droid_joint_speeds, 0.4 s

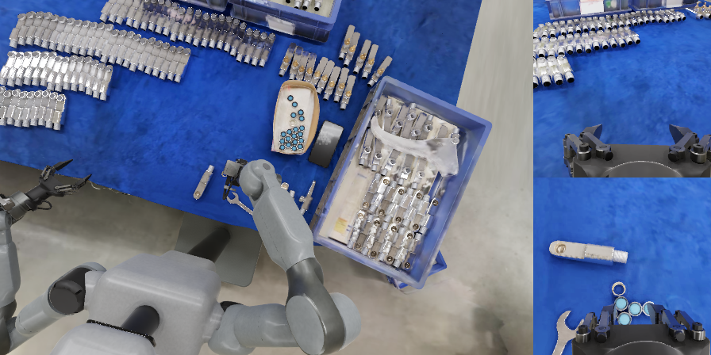R joints 82 60 -122 108 85 -21 -41, 424 -72 85, 2 36 -93, 100 -3 1, 44. L joints 133 -49 -112 -122 -52 36 50, 292 450 120, 75 -32 -58, -37 -93 3, 89. Camera 398 -209 1053, 4 1 -100, 26 -97 0

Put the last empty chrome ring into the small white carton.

[-0.05, 0.04, 0.03, 0.04, 0.03, 0.00, 0.07, 0.50, 0.00, 0.00, 0.00, 0.00, 0.00, 0.00, 0.00, 0.00]
